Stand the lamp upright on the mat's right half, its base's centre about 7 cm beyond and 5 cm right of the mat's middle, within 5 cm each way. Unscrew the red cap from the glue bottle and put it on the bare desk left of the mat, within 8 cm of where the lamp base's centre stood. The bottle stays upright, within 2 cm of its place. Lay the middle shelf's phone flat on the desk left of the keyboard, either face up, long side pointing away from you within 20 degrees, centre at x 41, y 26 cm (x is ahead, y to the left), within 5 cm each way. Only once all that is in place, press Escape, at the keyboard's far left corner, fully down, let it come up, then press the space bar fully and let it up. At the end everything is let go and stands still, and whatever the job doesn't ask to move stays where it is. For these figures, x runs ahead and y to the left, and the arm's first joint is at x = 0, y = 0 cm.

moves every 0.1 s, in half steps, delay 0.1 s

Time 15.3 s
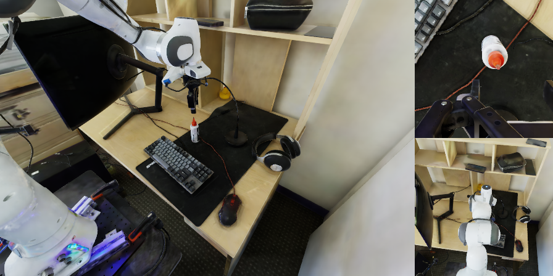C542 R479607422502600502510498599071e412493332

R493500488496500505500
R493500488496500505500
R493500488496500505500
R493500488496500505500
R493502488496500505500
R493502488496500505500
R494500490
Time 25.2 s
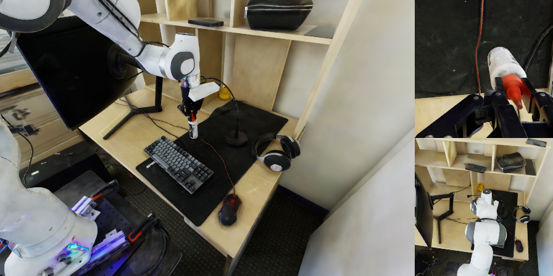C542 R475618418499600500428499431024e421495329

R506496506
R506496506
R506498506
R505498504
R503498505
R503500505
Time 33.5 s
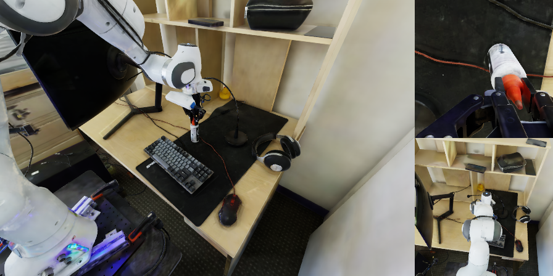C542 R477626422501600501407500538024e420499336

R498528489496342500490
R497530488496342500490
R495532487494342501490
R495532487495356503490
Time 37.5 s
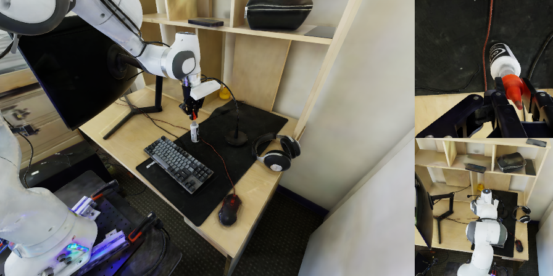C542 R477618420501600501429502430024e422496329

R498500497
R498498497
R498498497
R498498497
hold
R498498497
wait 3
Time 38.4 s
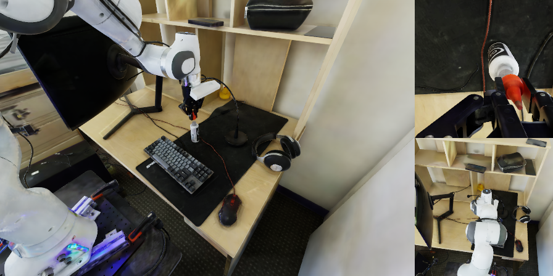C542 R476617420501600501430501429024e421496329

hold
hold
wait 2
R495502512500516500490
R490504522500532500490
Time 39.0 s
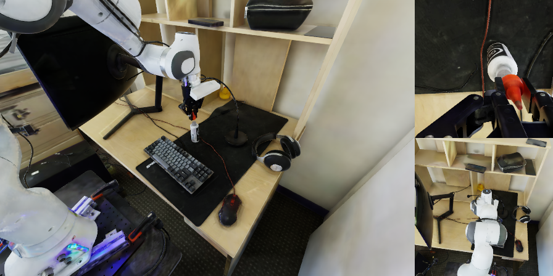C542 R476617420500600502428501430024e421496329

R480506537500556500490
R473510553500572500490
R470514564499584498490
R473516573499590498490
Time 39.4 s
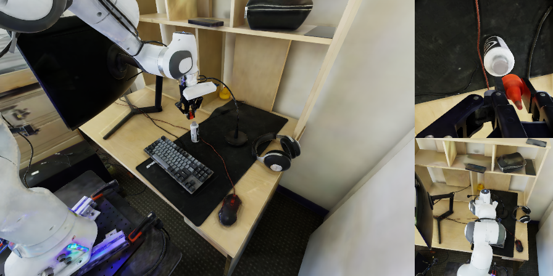C542 R472617423500600501412501452024e420496331

R476524579500592500490
R480530581498594501490
R483538582498596501490
R484542583498596501490
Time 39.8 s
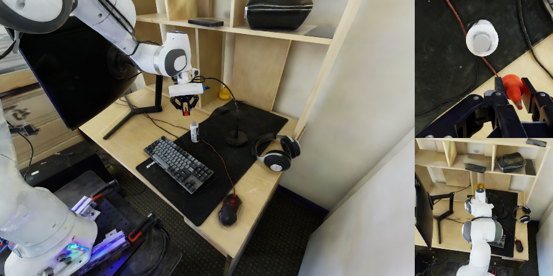C542 R466619432501600501400501495024e418498336

R483550586497596502490
R483558591497596502490
R486576596497598502490
R487592598496598500490
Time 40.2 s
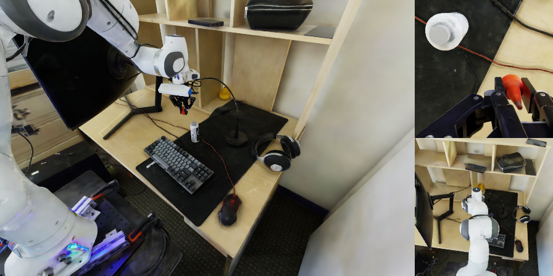C542 R461625443499600501411499546024e418505346

R492616593496594500490
R496632588496590500490
R503628572496572498490
R509618559498556497490
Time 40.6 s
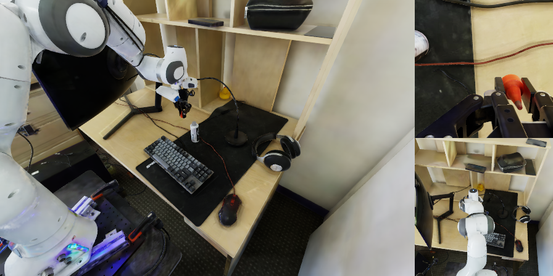C542 R459640452498600500436499577024e419515355

R512592544498538497490
R511570535498528497490
R512554528500522496490
R511548526500518496490
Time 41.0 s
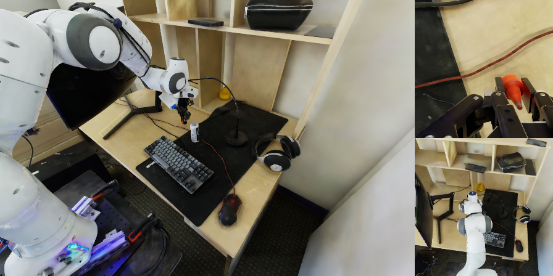C542 R459649454497600500446499584024e419522360

R507538524500514496525
R505532520500510496525
R504526519500508496524
R504522519498506497515
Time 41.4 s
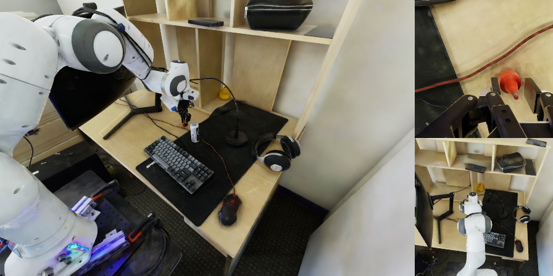C542 R460651455497600500448499585045e420523361

R503522517498506497506
R503522517498506497500
R502522515498506497500
R504522514498506497500
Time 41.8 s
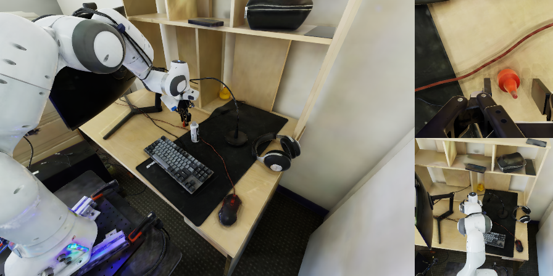C542 R460651455498600500449498586048e419524362

R504522514498506497500
R504522514498506497500
R504522514498506497500
R502522515498506497500
R501520513
R502516511
R504510507
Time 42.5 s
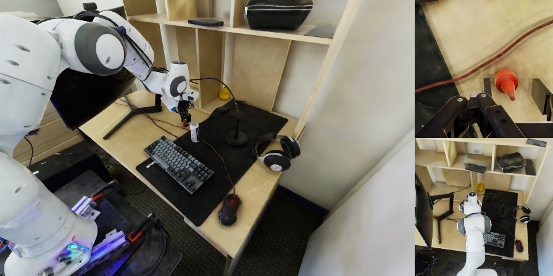C542 R459653456498600500450499587048e419525362

R505506504
R504504502
R502504503
R502504503
R501506502
R501506502
R501506502
R501506502
R501506502
R501506502
R501504502
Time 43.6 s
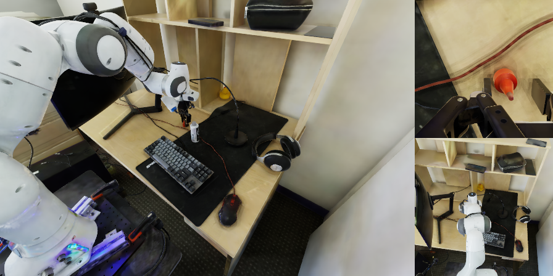C542 R460653456498600500450499587048e419526363

hold
hold
hold
hold
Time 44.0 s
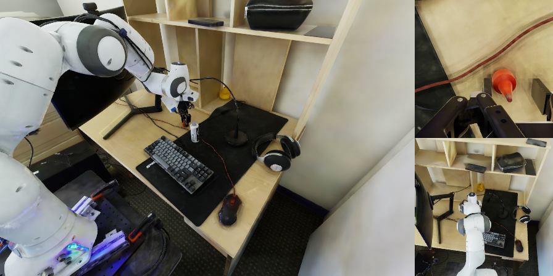C542 R460653457499600500451499587048e419526363

hold
R501474497
R501450497
R499406494500506500500
R496368486502510499500
R490328476504522500500
R483308463508532502500
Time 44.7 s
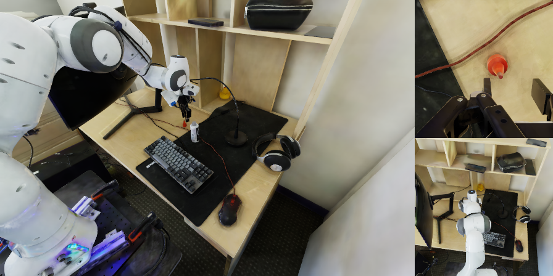C542 R462640460500600502455498589048e417520360

R474300448512546505507
R467302436515554505507
R467306431519560505500
R467310431521562504500
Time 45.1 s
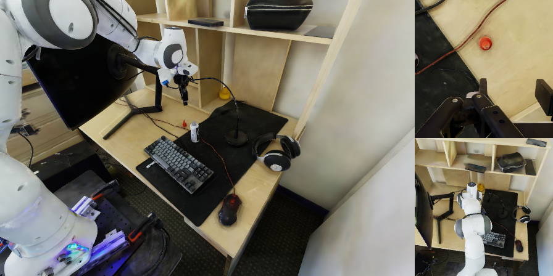C542 R462610458502599511478490597055e412505349

R475312441525558504500
R481314448530554503500
R492318463533548501500
R502322476537544499500
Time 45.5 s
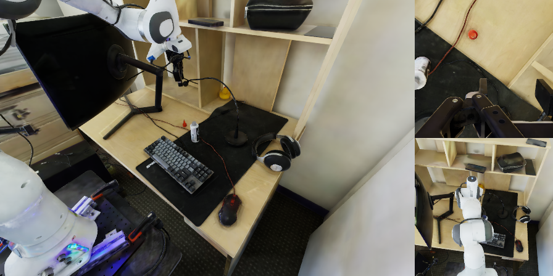C542 R462581455507597523506476597055e405493335

R509328492546540496500
R516334504555536491500
R520352511564528486500
R519370512569524483500
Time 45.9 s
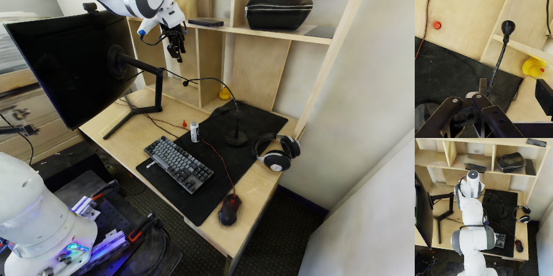C542 R467553459519587546522451584055e400487324

R517396509568518481500
R513416506566514482500
R510432506563512482500
R510438506562510480500
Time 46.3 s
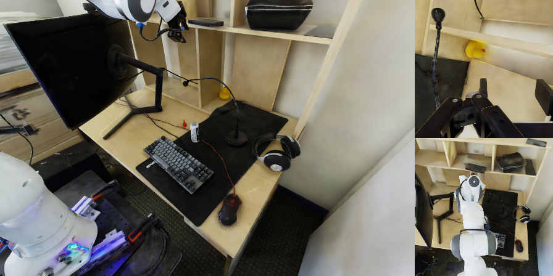C542 R473534466533560573522420555055e398485319

R508450502555508479500
R507460500548506479500
R502480496529502483500
R506496490517500490500
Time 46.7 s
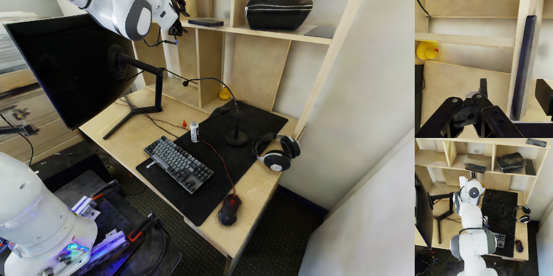C542 R473527468540539583516408535055e399485320

R505504485507500496500
R500504484
R487500489
R480498493
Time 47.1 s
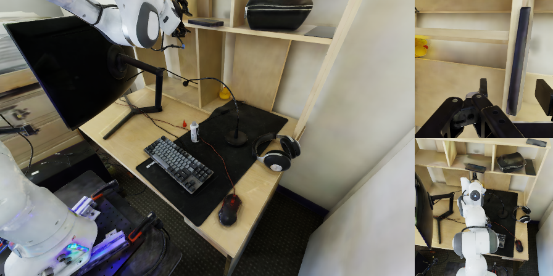C542 R476528467541537583516407534055e401486320

R483498491
R487498489
R488498488
R488498488
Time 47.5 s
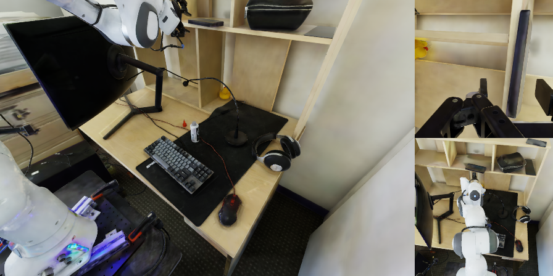C542 R475528468541537583516407533055e401486320

R488502488
R492502486
R492502486
R492502486
R506506506508502493500
R519508524517504490500
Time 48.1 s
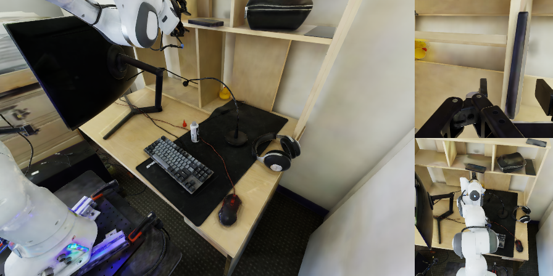C542 R475527468541536584516407532055e402486322

R538514554521508485500
R555522582524510481500
R568520601518514483500
R575516613513514486500
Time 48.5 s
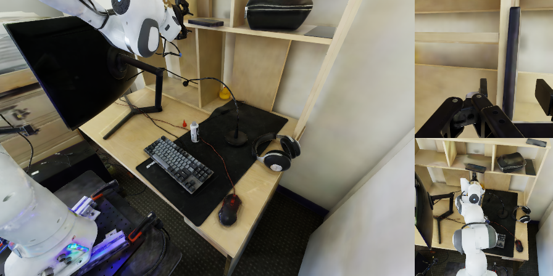C542 R479529474546524585513403520055e404491330

R569506603506512490500
R558494591501510490500
R541490562499508491500
R524488541498504492500
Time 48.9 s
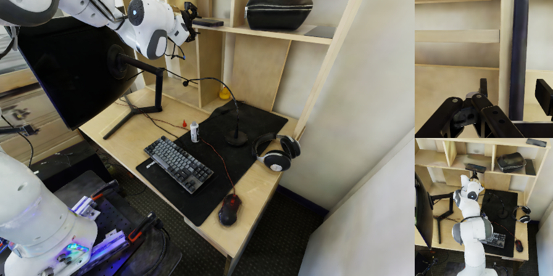C542 R488531485552521583513402517055e407498343

R512490528497500495500
R510496517497500495500
R511498510495500496500
R509500508495500496500
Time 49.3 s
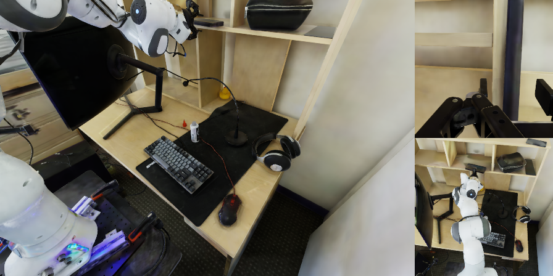C542 R488530488552520583512402516055e407500346

R508502509495500496500
R505502509495500496500
R505502509495500496500
R505502509495500496500
R508502514495500496500
R510502517495500496500
R509502516498500497460
